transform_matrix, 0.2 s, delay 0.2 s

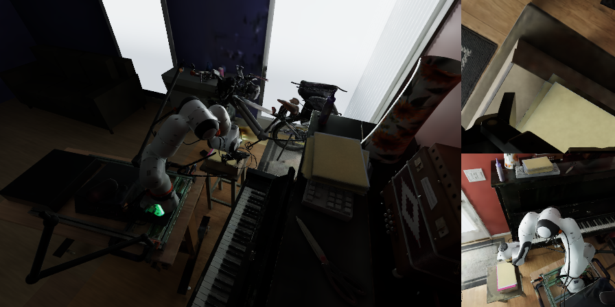R 433 -287 -3, 0 2 -100, -40 91 2, 88. Camera -556 -518 1102, 69 17 -70, 23 -97 0
matrix: -0.915 -0.404 0.001 0.433 -0.404 0.915 0.019 -0.287 -0.008 0.017 -1.000 -0.003; gripper: 0.088

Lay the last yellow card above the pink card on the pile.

matrix: -0.916 -0.401 -0.001 0.432 -0.401 0.916 -0.001 -0.288 0.001 0.000 -1.000 -0.002; gripper: 0.089
